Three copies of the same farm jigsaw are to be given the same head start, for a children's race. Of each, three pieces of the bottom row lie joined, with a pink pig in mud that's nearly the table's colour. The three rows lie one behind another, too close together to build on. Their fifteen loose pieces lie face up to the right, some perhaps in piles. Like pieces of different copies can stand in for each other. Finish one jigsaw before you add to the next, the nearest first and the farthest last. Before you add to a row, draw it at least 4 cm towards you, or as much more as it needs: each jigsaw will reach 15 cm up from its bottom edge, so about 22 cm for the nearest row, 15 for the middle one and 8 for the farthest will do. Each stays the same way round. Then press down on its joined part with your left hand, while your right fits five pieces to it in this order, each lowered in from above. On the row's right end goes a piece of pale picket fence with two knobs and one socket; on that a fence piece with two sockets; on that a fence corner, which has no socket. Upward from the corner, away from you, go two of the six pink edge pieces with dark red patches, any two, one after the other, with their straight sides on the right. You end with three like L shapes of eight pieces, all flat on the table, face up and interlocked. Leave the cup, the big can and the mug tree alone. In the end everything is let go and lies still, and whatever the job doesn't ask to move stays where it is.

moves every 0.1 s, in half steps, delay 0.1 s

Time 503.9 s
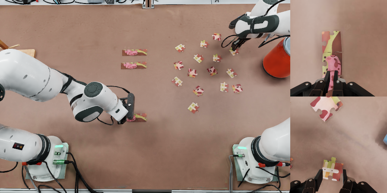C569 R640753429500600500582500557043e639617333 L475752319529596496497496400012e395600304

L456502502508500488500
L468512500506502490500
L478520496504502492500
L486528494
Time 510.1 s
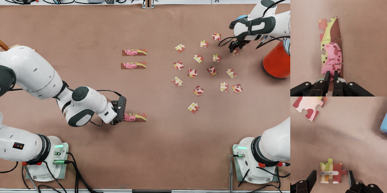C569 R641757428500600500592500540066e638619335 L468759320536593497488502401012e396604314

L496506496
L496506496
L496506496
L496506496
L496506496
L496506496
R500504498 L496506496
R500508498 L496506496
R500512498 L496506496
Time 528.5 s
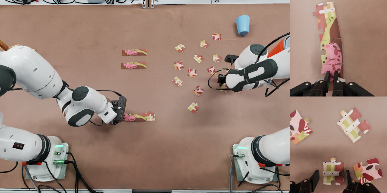C569 R616757366500600500598500482056e630597303 L468759320537593497487502401012e395604314

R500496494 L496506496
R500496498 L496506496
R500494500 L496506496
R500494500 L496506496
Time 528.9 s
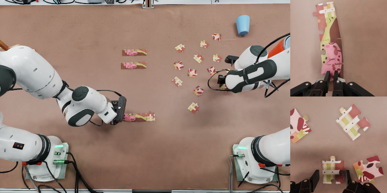C569 R616757365500600500598500481056e630597303 L468759320537593497487502401012e395604314

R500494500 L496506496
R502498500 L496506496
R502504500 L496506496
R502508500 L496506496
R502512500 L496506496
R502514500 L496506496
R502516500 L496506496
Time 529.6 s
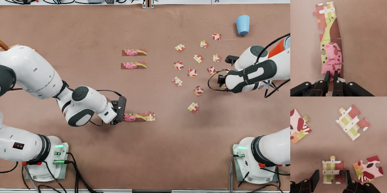C569 R616757365500600500598500481056e630597303 L468759320537593497487502401012e395604314

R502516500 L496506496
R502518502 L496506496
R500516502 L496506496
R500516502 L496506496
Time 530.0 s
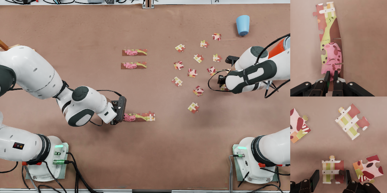C569 R616758365500600501598501480056e630597303 L468759320537593497487502401012e395604314

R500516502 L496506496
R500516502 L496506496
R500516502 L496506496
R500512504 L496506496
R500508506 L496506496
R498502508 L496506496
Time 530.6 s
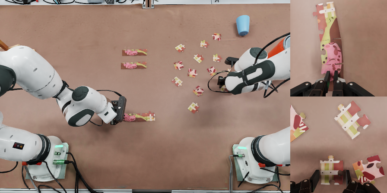C569 R616760364500600500598500481056e629598304 L468759320537593497487502401012e395604314

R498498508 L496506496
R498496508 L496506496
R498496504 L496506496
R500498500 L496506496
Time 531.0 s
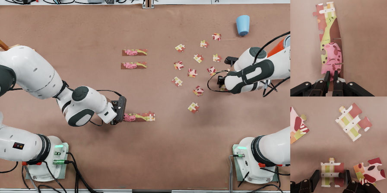C569 R616760366500600500598500482056e629598305 L468759320537593497487502401012e395604314

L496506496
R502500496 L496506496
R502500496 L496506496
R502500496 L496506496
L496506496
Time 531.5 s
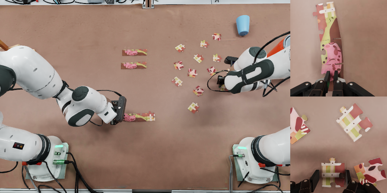C569 R616760366500600500598500482056e629598305 L468759320537593497487502401012e395604314

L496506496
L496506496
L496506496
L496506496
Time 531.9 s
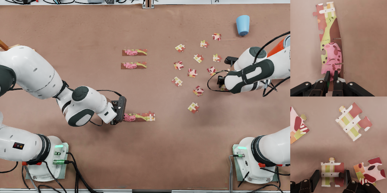C569 R616760365500600500598500482056e629598305 L468759320537593497487502401012e395604314

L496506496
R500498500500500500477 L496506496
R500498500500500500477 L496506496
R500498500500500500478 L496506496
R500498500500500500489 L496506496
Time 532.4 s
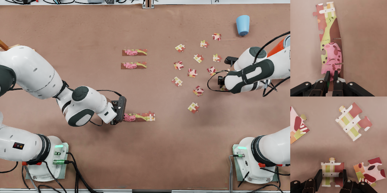C569 R616760365500600500598500482044e629598305 L468759320537593497487502401012e395604314

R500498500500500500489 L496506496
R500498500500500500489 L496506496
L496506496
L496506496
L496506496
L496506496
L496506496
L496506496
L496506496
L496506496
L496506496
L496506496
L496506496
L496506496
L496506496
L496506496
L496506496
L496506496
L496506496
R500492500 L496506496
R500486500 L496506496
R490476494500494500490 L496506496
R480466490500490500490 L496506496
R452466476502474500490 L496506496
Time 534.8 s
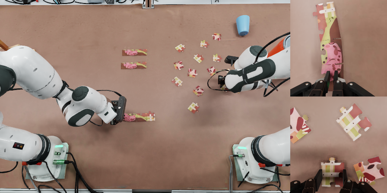C569 R615758365499600499598500482044e629597303 L469759320537593497487502401012e395604314

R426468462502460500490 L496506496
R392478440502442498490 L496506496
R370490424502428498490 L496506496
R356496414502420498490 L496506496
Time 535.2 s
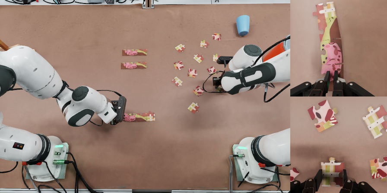C569 R604753362499600499600501502044e628595297 L469759320537593497487502401012e395604314

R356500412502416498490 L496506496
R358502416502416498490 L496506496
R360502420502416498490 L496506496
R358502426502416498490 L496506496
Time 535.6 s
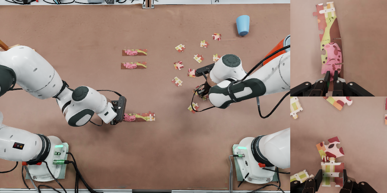C569 R581753349499600499591501542044e623595294 L469759320537593497487502401012e395604314

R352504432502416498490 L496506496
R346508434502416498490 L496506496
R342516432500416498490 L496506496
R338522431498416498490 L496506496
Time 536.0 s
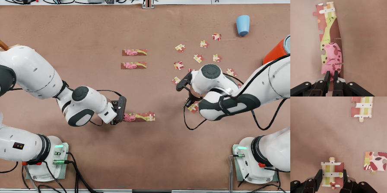C569 R560750338500600501565499576044e618595291 L469759320537593497487502401012e395604314

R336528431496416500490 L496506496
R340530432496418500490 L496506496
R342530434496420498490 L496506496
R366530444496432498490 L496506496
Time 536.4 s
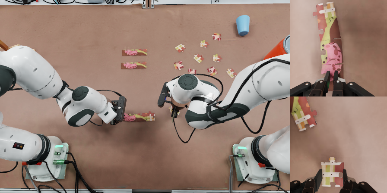C569 R537749327499600501527499596044e611598294 L469759320537593497487502401012e395604314

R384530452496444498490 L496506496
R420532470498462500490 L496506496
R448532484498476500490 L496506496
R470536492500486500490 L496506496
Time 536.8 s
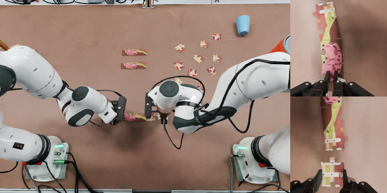C569 R522750320500600500502500600044e604602299 L469759320537593497487502401012e395604314

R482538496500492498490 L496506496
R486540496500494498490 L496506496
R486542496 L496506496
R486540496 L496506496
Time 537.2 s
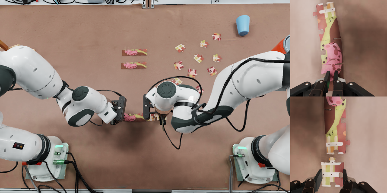C569 R521752320500600500498500600044e602604300 L469759320537593497487502401012e395604314

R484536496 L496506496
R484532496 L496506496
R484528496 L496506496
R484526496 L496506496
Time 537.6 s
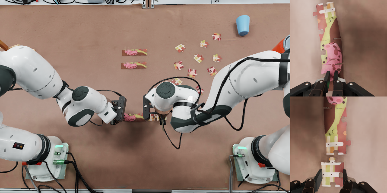C569 R521753320501600499497501600044e601605301 L469759320537593497487502401012e395604314

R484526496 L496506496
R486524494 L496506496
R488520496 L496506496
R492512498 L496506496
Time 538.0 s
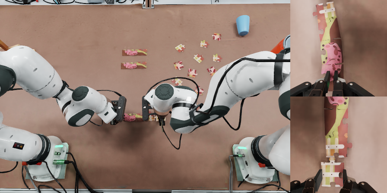C569 R520756319501600500496500600044e600606302 L469759320537593497487502401012e395604314

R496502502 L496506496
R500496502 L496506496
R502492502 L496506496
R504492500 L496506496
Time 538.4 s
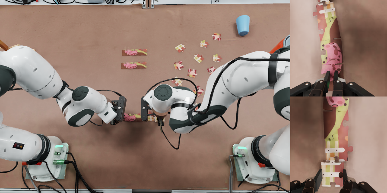C569 R519758319500600500497501600044e598608304 L469759320537593497487502401012e395604314

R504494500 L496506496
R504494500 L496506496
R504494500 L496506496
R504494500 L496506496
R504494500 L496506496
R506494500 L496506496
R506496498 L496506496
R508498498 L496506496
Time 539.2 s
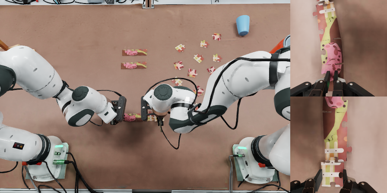C569 R518757320500600500497500600044e598607303 L469759320537593497487502401012e395604314

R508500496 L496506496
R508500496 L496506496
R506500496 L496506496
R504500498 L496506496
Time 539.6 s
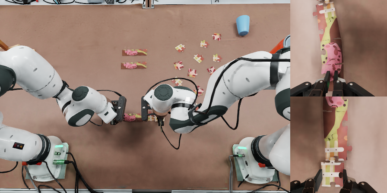C569 R519757320500600500497500600044e599607303 L469759320537593497487502401012e395604314

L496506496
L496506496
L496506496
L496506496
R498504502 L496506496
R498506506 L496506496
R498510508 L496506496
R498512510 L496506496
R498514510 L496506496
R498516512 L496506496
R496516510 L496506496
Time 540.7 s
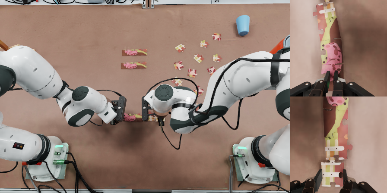C569 R519757320500600500497500600044e599607303 L469759320537593497487502401012e395604314

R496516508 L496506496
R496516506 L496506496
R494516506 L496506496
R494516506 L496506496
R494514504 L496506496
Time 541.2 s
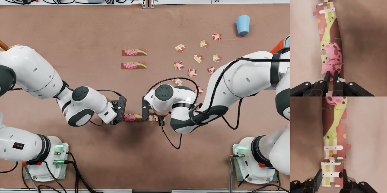C569 R520757320501600501497499600044e599607303 L469759320537593497487502401012e395604314

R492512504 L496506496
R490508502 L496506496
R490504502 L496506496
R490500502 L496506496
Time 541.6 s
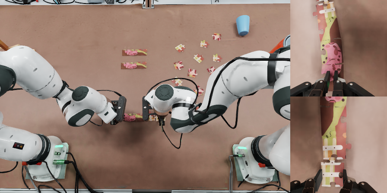C569 R520759320501600500497500600044e598608304 L469759320537593497487502401012e395604314

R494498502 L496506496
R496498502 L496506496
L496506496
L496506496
